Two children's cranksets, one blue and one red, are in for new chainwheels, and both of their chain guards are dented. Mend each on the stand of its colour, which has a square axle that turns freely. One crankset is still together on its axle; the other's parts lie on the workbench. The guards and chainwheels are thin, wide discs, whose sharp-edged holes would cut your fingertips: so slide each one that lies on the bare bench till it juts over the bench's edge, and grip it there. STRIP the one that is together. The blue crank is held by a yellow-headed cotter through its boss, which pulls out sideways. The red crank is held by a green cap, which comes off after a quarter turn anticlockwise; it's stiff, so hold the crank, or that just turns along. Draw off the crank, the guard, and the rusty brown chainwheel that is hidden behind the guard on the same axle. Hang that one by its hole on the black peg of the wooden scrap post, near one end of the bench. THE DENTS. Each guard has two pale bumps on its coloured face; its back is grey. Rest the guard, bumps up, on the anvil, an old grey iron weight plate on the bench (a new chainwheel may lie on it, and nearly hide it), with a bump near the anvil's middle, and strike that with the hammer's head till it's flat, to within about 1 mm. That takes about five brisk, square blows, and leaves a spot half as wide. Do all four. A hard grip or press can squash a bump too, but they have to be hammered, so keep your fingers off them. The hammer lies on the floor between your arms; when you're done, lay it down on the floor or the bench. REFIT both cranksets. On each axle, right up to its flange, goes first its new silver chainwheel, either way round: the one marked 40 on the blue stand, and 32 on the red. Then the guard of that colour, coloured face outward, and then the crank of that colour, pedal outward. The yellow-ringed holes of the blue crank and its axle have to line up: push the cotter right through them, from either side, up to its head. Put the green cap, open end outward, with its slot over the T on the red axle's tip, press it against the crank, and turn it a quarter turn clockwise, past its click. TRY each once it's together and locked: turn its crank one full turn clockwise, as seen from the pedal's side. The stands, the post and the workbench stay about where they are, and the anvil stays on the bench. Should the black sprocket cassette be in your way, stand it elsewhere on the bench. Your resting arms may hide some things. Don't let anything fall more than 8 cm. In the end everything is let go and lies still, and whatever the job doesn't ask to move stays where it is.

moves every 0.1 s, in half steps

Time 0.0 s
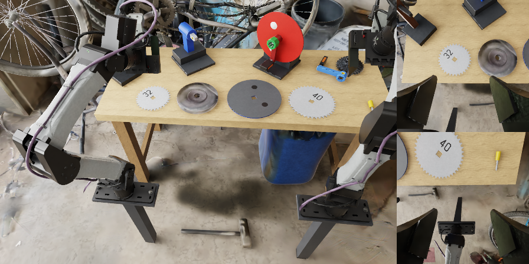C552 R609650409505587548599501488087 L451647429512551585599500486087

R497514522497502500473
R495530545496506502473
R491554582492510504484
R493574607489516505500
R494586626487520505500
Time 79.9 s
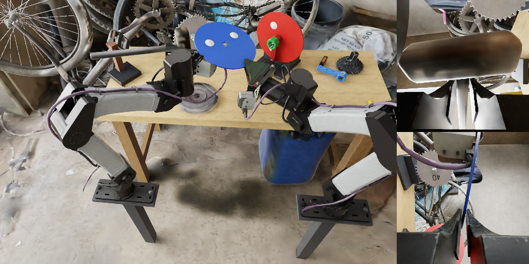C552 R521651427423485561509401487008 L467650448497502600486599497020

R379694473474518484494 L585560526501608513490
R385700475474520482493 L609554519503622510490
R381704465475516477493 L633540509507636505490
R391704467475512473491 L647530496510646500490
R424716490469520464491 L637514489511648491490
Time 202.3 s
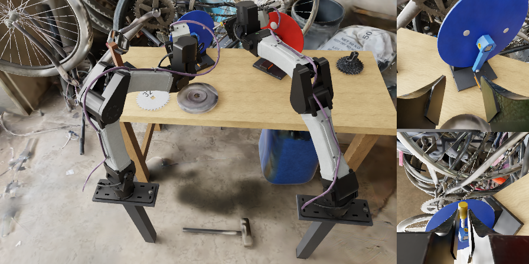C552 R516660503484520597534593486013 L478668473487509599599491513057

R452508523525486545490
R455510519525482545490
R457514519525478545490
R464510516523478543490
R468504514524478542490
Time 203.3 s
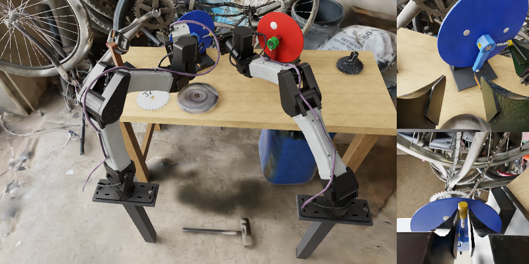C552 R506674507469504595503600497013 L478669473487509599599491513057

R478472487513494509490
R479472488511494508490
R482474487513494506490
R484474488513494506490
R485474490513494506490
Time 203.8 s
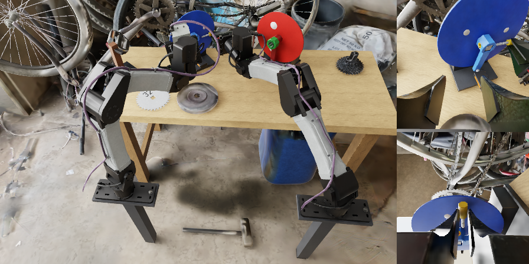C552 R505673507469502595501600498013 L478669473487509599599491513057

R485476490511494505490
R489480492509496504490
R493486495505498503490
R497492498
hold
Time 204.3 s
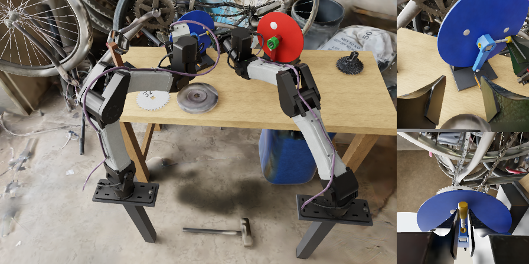C552 R503670506467497594499600503013 L478669473487509599599491513057

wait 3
R503500500500498500490
R504502498
R504502498
R504498501
R506490502
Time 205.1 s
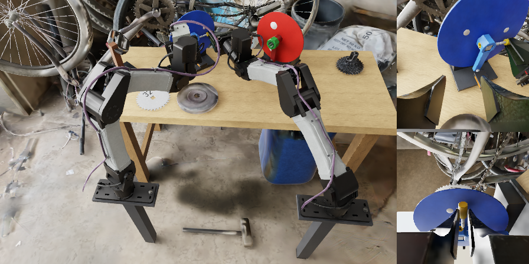C552 R503672505466498594499600502013 L478669473487509599599491513057

R506488502
R506490502
R506488502
R504490501
R503490500
R503490500
R503492500
R501492498
R500492500
R500492500
R500492500
R500494500
R500494500
R500494500
R500494500
R500494500
R500494500
R500494500
R500494500
R502494501
R500494500
R500494500
R500492500
R502492501
R500492500
R500492500
R500494500
R500494500
R501496498
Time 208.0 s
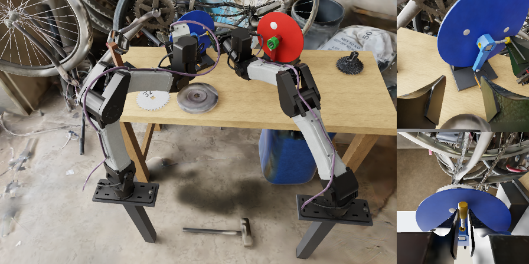C552 R503671505466497594498600503013 L478669473487509599599491513057

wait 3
R498500499
hold
R493500495
R490500493
R484500491498498499490
R481500489
R483498490
R483496490
R487494491
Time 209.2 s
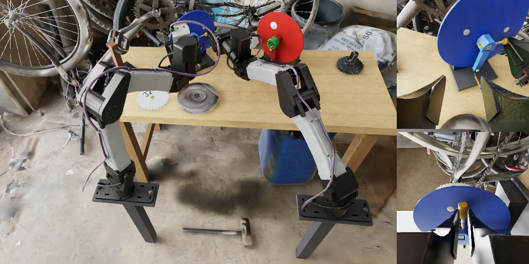C552 R501671505465498594499600502013 L478669473487509599599491513057

R490494493
R490494493
R490494493
R492494494
R490494493
R490494493
R492494494
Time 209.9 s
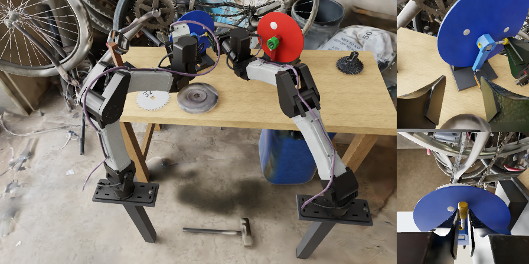C552 R501671505466499594499600501013 L478669473487509599599491513057

R493496495
R493496495
R493496495
R493496495
R493496495
R493496495
R493496495
R495496497
R495496497
hold
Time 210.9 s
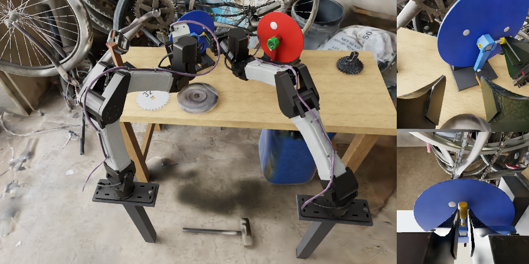C552 R499670503465498594499600502013 L478669473487509599599491513057

R510504507
R511506508
R510504507
R505504506
R502504504
R494504501
R488502496501500498490
R481502492
R474502489502500497490
R467502484
R461502479503502495490
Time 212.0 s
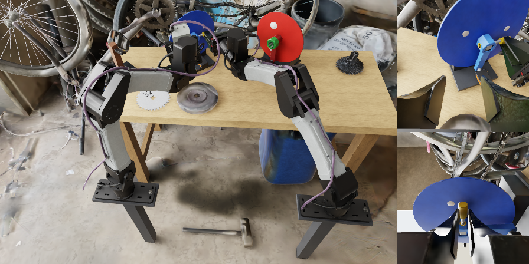C552 R498670503465498594500600502013 L478669473487509599599491513057

R466502483
R473502486
R478502489
R481502492
R483502493
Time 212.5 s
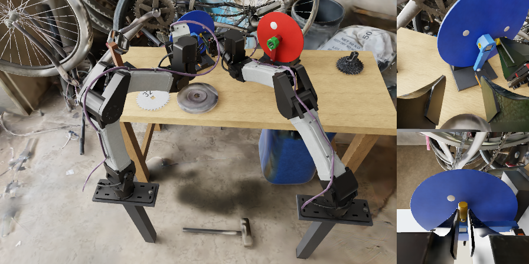C552 R496670501465498594500600502013 L478669473487509599599491513057

R485502494
R486502495
R494502498
hold
hold
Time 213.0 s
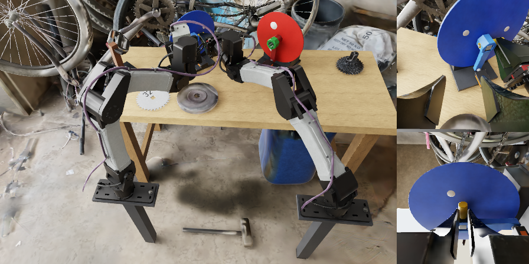C552 R494670500465497594501600503013 L478669473487509599599491513057

hold
R499502502500500500524
R499502502500500500524
R500504503500500500520
R510508510
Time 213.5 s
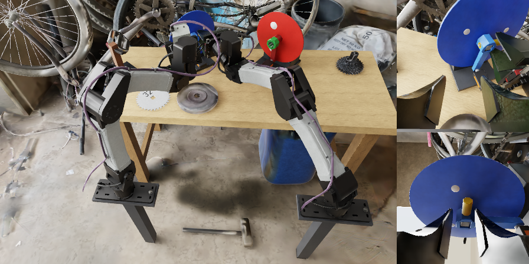C552 R492669499465496593501600505036 L478669473487509599599491513057

R512510511
R513510509
R511510508
R522512483
R527512455
R535514434
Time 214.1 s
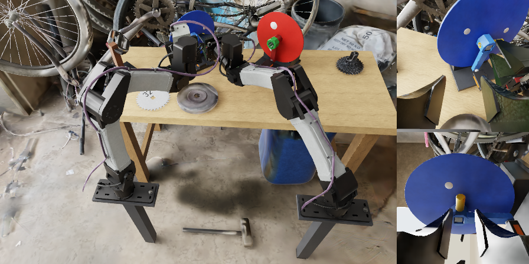C552 R494673496465499594502600502036 L478669473487509599599491513057

R536492425
R526480450
R514474470507500505500
R504478483505500503500
R503494485
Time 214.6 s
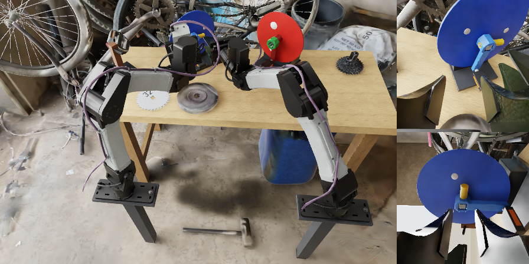C552 R498671490465497594501600504036 L478669473487509599599491513057

R503500485
R503500485
R501498488
R500494493
R500494497
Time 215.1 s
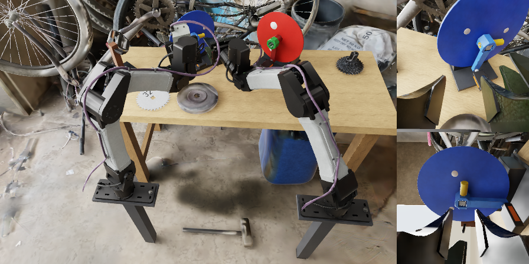C552 R498670488465497593501600504036 L478669473487509599599491513057

hold
R502504501
R502504501
R502504501
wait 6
R505500486504500488519 L479490485500496500500
R507498473509500477519 L458480473500492500500
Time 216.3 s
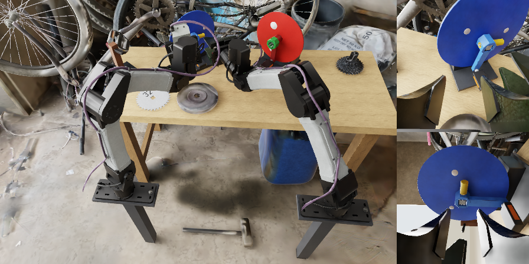C552 R499671487464498593504600503049 L478669473487510599599491514057

R515502454517498458512 L423466450500486500500
R518496444528496446500 L390448430500480500500
R517510441533494435500 L372438422501474498500
R514524446539490427500 L372440422501472498500
R501548454540488423500 L393466434497476500500
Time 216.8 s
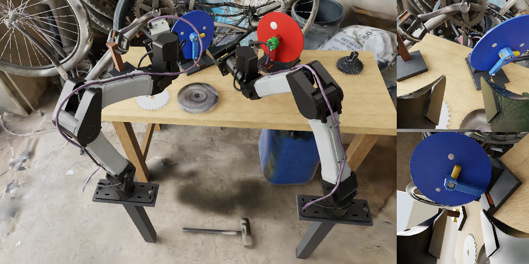C552 R504675477462500592537592516055 L461657462478507597597489523057

R489564460541484421500 L410490444492480504500
R478568472540484423500 L441510463492486504500
R470566484541484424500 L461518475492490504500
R468564497536486435500 L476518483493494503500
R471580506527488441500 L480514486494494501500
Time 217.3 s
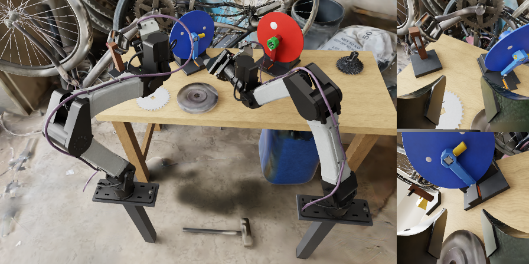C552 R501681471454496588567564538055 L454655458473509596596491528057

R473586518515490454500 L480510486497494500500
R474572526510492465500 L482506487
R473544535507494480500 L484504488
R473534538505496486500 L489498492
R479538529500496490500 L493498495
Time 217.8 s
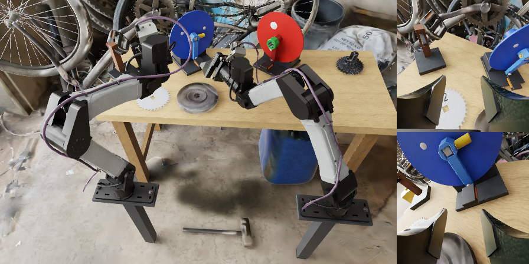C552 R497684475451494587574551545055 L452656457471509595595492530057

R486554520495496489500
R489564512491496489500
R492566511491496489500
R492562511491496489500
R492562511491496489500
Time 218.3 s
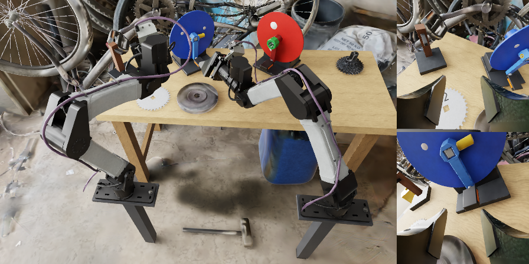C552 R496685476450495587574550546055 L452656457470509595595491530057

R495556511491498491500
R498540506493500493500
R499516504
R500496503
R502488504
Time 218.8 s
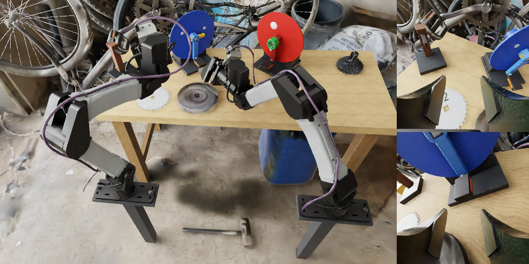C552 R495692476449501586576548544055 L452656457470509595595491530057

R502492501
R502494501
R500494500
R502494501
R502494501
R502494501
R500494500
R500496500
R500496500
R502496501
R502496501
R502496501
R500496500
R500496500
R497496510
R493494520
R489496526
R486514527
